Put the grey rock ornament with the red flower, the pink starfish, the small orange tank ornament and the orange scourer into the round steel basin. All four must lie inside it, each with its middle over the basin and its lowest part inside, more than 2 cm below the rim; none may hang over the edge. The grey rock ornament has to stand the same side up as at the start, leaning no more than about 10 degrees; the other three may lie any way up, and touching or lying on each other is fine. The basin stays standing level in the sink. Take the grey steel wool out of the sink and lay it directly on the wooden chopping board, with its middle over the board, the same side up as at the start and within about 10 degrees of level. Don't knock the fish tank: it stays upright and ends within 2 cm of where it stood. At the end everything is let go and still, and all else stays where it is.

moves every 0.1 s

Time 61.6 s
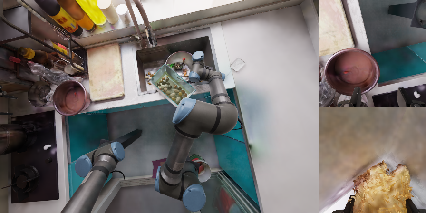C582 R577729330537590477449499414061 L363570259475597494494492400051

R500499501500500500460
R500500500500500500460
R500500500500500500460
R498492502501502500490
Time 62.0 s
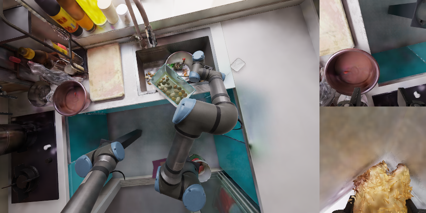C582 R577729330537590477449499414061 L363570259475597494494492400051

R494469505503507502490
R488435508505514504490
R481402509507521507490
R476382503508526508490
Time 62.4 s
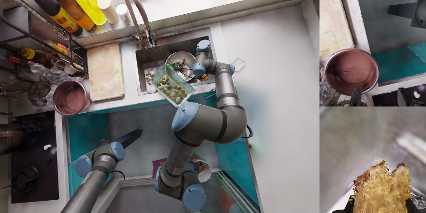C582 R572705332527593476434500425061 L363570259475597494494492400051

R471372495508529508490
R469372485506529507490
R470383480505526507490
R474406478503521506490
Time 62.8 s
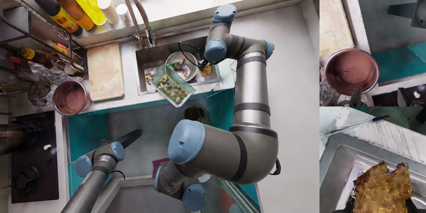C582 R561661327510597477412498452061 L363570259475597494494492400051

R482439484502514504490
R492472492501506502490
R498492498
hold
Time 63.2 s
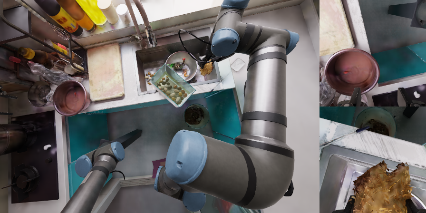C582 R558650324506597478408496460061 L363570259475597494494492400051

hold
hold
R499502502500502500490
R495511507500505500490
R490524513499510501490
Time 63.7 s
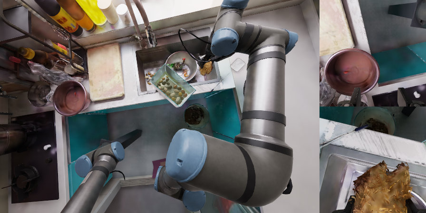C582 R557652326505597478407496464061 L363570259475597494494492400051

R483539519498514502490
R478551523498519503490
R473561525497523503490
R469568525496526502490
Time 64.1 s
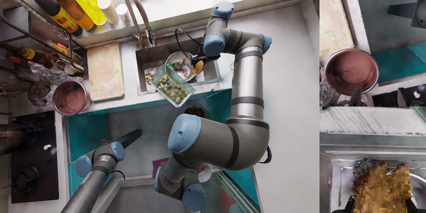C582 R549670334496597475401492488061 L363570259475597494494492400051

R466573524494527502490
R464577521493527502490
R464578517493527502490
R464576512492526501490
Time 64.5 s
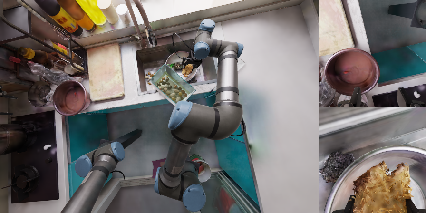C582 R537697342484594471403490523061 L363570259475597494494492400051

R465571508492525500490
R468564505492522500490
R473554502493518500490
R480542501495513500490
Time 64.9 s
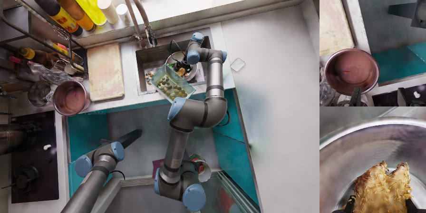C582 R526719345475591468413493549061 L363570259475597494494492400051

R487527499497508500490
R494513499499504500490
R498504500
R499503499
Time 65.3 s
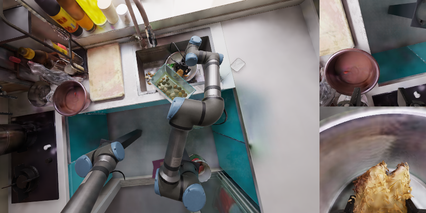C582 R524723345473591468416494553061 L363570259475597494494492400051

R499502499
R499502499
R499502499
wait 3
R499504499
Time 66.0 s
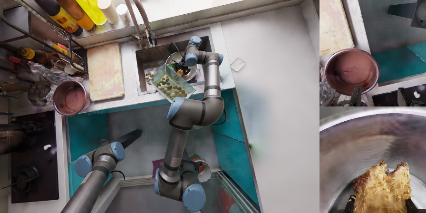C582 R524724344473591468416494553061 L363570259475597494494492400051

R499510498
R498513498
R499509498
R499504499
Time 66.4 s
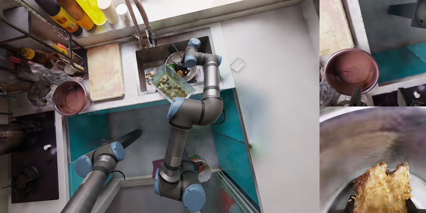C582 R523727344473591468416494553061 L363570259475597494494492400051

hold
hold
hold
R500500500500500500520
R500500500500500500520
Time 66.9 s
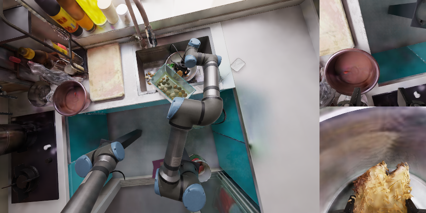C582 R523727344473591468416494553064 L363570259475597494494492400051

R500500500500500500520
R500500500500500500513
hold
hold
R513485504500505499500
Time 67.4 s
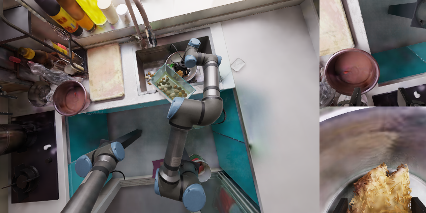C582 R524727344473591468416494554081 L363570259475597494494492400051

R544445511502517497500
R582397514504531496500
R565416510504524497500
R570411501504527497500
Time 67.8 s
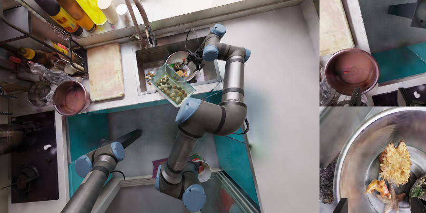C582 R546700347469593479435495576081 L363570259475597494494492400051

R568412494503528497500
R572407491503529497500
R533454495502513498500
R509488498501503499500
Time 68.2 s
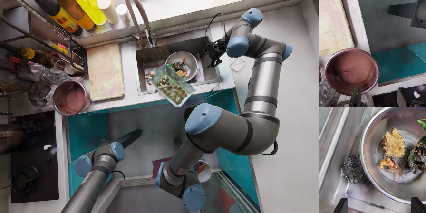C582 R564676344468594490457495590081 L363570259475597494494492400051

hold
R501498500
R501497500
R501497500
R501498500
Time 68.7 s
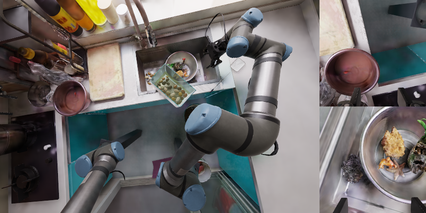C582 R564676344468594491457494590081 L363570259475597494494492400051

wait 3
R500501500
R500503499499503500500
R499507498497507499500
R499512497496511498500
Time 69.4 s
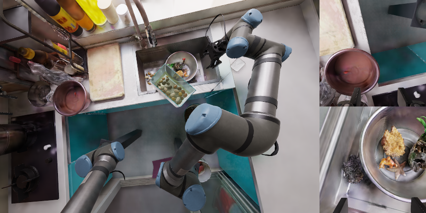C582 R565677343469594491462496592081 L363570259475597494494492400051

R498517497495513497500
R497522495494516496500
R497523494494519496500
R497527492493522495500
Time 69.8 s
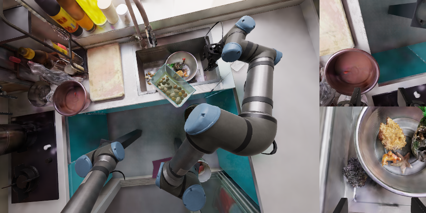C582 R564684342471595490482505598081 L363570259475597494494492400051

R496527492493523495500
R496527492492525494500
R495530490492526494500
R495531488492527494500
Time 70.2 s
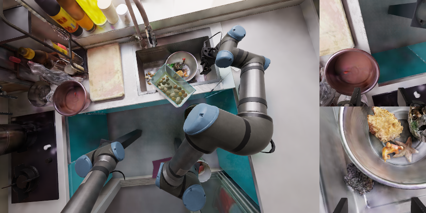C582 R563693339475596490515514598081 L363570259475597494494492400051

R495532487493527493500
R495532486493528493500
R495530486493528493500
R495528486494527494500
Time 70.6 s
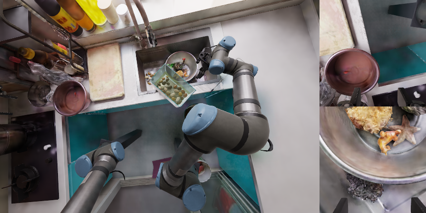C582 R562704334479597490549520585081 L363570259475597494494492400051

R495527485494526494500
R495526485494525494500
R495523486495524494500
R495522486496521494500
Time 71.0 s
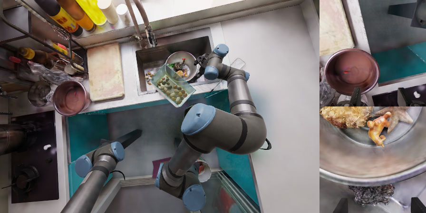C582 R560712329483598489574520564081 L363570259475597494494492400051

R495520487496519495500
R496515489497516496500
R497512492498513497500
R497511493498509497500
